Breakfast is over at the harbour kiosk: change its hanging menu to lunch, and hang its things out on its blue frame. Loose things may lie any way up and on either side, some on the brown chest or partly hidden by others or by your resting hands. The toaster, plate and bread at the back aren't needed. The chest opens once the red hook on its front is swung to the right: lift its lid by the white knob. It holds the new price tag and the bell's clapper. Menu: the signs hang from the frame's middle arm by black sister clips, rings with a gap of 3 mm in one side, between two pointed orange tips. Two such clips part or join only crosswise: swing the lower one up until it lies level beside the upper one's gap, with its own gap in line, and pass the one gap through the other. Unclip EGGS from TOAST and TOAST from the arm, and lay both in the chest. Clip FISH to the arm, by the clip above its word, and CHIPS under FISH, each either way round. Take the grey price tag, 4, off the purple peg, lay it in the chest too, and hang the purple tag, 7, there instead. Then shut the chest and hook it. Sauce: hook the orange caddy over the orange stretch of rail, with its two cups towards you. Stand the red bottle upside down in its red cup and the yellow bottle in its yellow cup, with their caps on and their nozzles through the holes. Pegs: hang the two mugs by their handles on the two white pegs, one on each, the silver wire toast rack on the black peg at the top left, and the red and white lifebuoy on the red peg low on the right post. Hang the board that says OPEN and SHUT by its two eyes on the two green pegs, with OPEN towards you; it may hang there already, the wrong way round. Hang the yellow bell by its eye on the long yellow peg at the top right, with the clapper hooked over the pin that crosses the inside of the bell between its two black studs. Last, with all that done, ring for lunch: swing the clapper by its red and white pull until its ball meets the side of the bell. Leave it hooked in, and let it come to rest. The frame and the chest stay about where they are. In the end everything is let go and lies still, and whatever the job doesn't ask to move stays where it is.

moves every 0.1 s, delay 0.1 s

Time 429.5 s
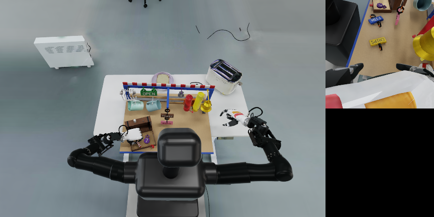C559 R594759380425566494486493599039e627701291 L457810362519595474585498553011e389734312

R486501497492500510500 L529477502508509499494
R486499498493500510500e509543499 L528478503508508499494
R485498499494500509500 L527478502507508498494
R484498499494500510500 L528478502508508499494
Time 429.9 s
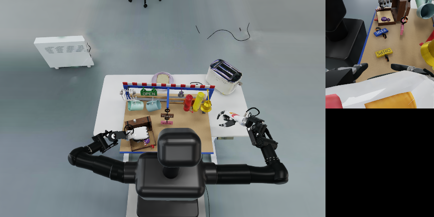C559 R588760379417554486486504599039e631716291 L468802363517597482590492542011e390733315

R486500498492500509500 L528478502508509499494
R486500498492500509500 L528477503507509498494
R485499498493500509500 L528477503507509499494e507496517
R486500497492500509500 L528478503508508499494e508495518
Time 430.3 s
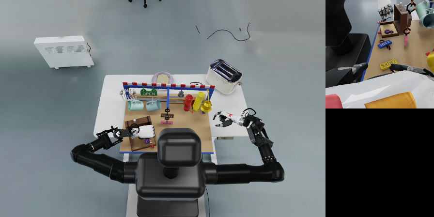C559 R582760377411540480485514598039e631722294 L480793364517598490595487529011e392734320

R486500497492500509500 L528478503508508499494
R485501498492500509500 L529477502507509499494
R486501497492499509500e499502508 L528477502507509499494
R486501497492499509500e499500508 L528477503508509499494
